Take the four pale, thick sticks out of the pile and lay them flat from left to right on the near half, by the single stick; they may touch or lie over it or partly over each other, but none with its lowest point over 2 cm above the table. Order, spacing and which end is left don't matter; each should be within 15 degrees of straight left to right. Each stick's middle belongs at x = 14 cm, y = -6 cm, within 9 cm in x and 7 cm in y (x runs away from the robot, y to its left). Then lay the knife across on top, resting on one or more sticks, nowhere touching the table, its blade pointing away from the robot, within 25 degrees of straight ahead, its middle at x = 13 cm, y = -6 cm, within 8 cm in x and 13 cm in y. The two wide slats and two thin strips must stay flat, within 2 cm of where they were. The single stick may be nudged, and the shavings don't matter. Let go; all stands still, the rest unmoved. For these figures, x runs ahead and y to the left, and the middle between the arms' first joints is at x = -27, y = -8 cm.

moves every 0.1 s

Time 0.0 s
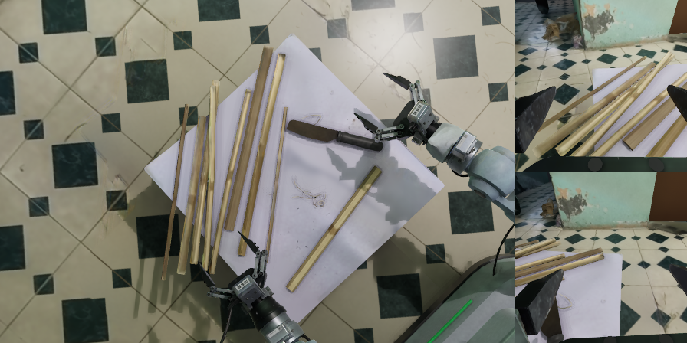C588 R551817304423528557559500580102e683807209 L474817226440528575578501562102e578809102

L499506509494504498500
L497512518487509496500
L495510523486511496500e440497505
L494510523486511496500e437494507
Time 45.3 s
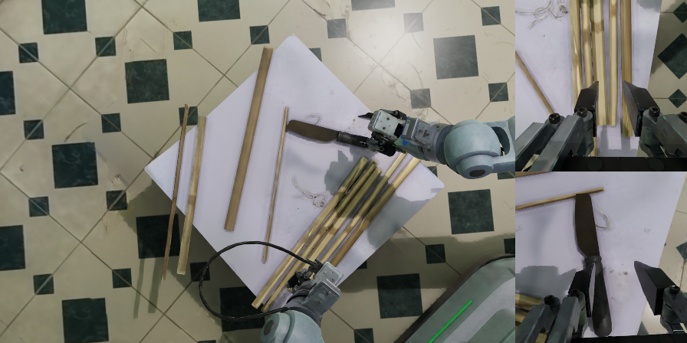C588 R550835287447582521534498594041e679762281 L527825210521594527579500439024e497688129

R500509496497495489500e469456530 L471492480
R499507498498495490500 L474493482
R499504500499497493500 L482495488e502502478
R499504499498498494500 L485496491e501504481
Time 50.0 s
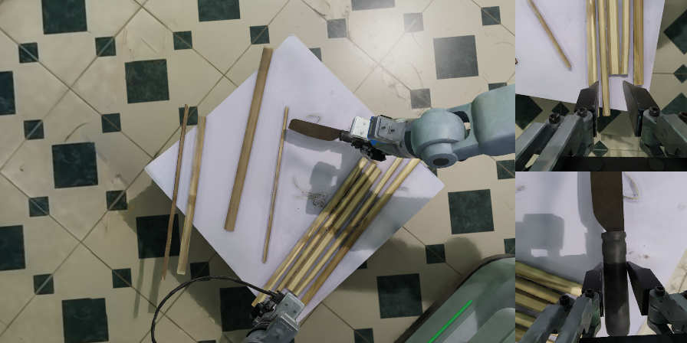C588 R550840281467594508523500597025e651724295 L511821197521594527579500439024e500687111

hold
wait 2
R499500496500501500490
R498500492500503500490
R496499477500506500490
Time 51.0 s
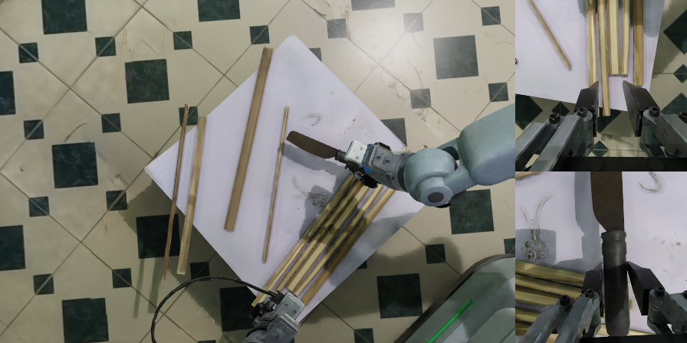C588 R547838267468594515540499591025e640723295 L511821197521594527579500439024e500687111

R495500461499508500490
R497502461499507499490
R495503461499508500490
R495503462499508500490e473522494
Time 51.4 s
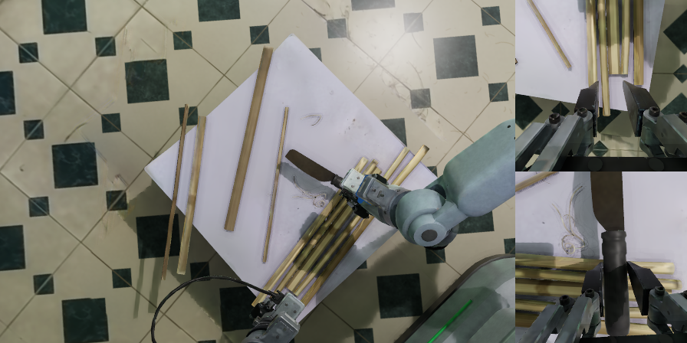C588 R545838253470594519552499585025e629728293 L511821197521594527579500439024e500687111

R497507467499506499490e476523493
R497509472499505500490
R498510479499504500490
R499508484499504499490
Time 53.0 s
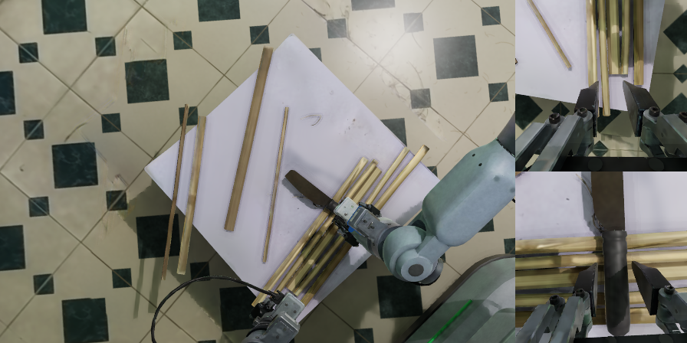C588 R543846240473594521561500579036e616738288 L511821197521594527579500439024e500687111

R501502500
R501502500
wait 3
R501489500
R501477500
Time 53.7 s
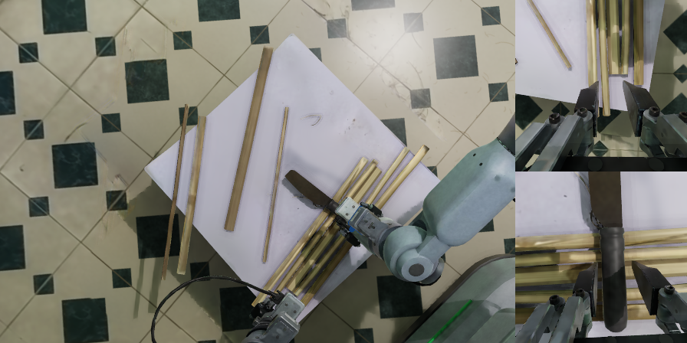C588 R544844240474594521561499579036e618736289 L511821197521594527579500439024e500687111

R504461511
R509454520
R516458531
R520465535
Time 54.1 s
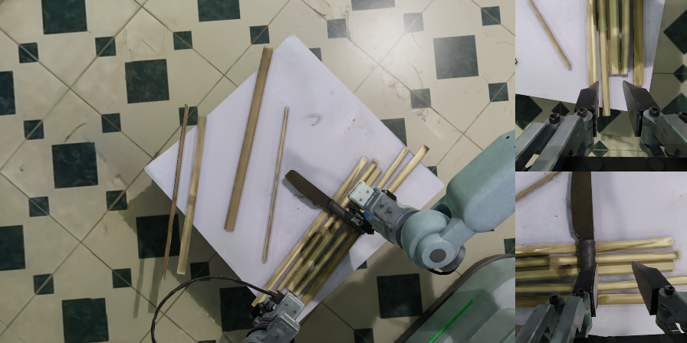C588 R550829249474594521561499579036e629726293 L511821197521594527579500439024e500687111

R518477529
R511486519
R508493512e521500502
R507495510e517501501
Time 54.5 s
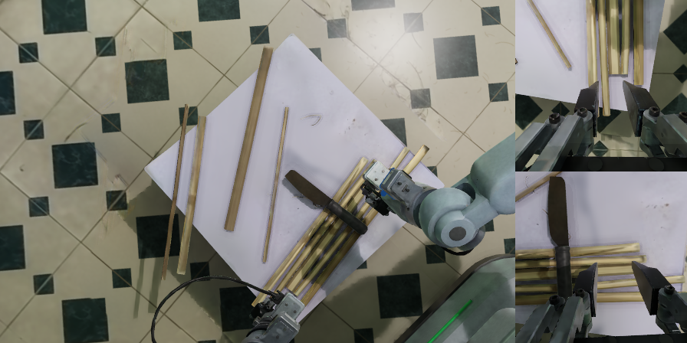C588 R554824258474594521561500579036e642723295 L511821197521594527579500439024e500687111

R505495507
R504495506
R503495506
R503496506
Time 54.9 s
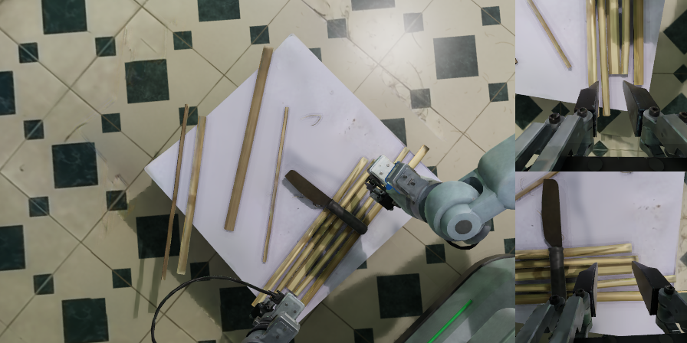C588 R556822260474594521561500579036e646722295 L511821197521594527579500439024e500687111

R503496506
R503496506
R502497504
R501499501
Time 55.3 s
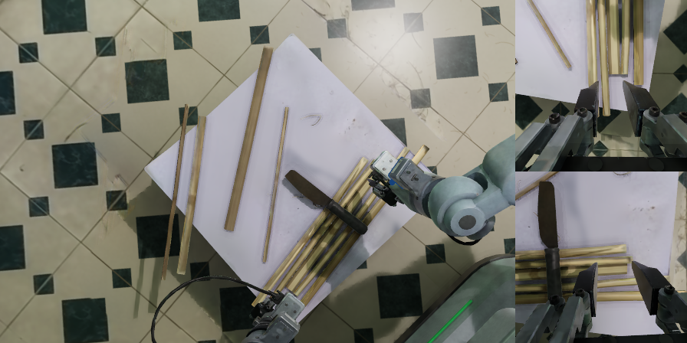C588 R557822262474594521561500579036e648722295 L511821197521594527579500439024e500687111

hold
hold
hold
hold
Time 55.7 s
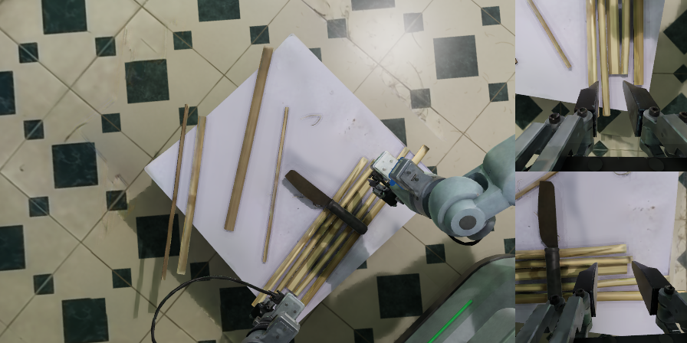C588 R557822261473594521561500579036e648722295 L511821197521594527579500439024e500687111

hold
hold
hold
hold
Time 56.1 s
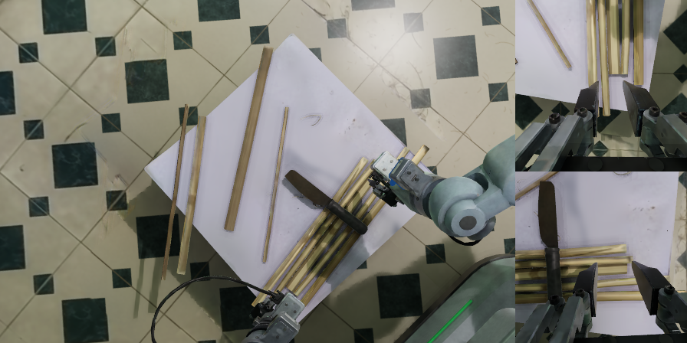C588 R557822261473594521561500579036e648722295 L511821197521594527579500439024e500687111

hold
hold
hold
hold
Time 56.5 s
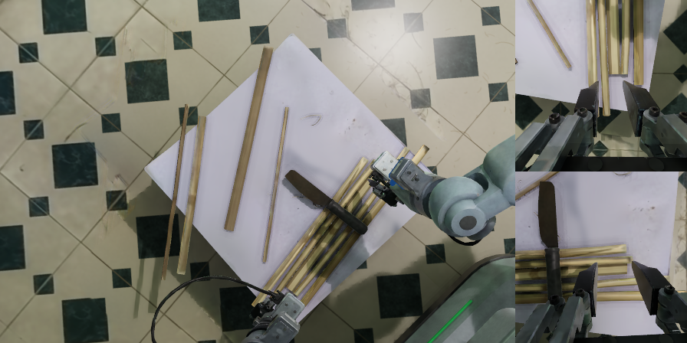C588 R557821261473594521561500579036e648722295 L511821197521594527579500439024e500687111

done
